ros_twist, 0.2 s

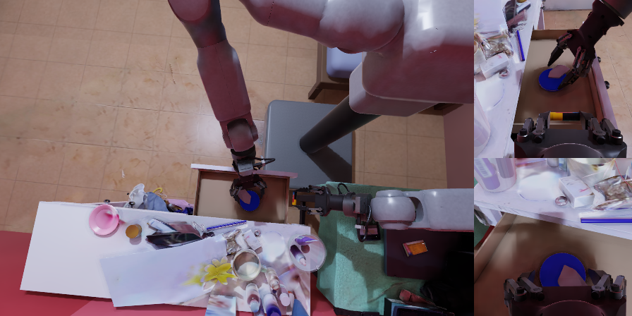R 371 -388 6, 60 20 -77, 32 -95 0, 86. L 352 -239 75, -2 -72 -69, -100 2 0, 48. Camera 359 -438 879, -16 -1 -99, -9 100 0

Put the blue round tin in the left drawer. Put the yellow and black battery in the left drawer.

right_twist: {linear: {x: -0.016, y: -0.006, z: 0.065}, angular: {x: 0.00, y: -0.02, z: -0.02}}
right_gripper: {position: 0.083}
left_twist: {linear: {x: -0.025, y: -0.097, z: -0.015}, angular: {x: -0.01, y: 0.02, z: -0.01}}
left_gripper: {position: 0.036}
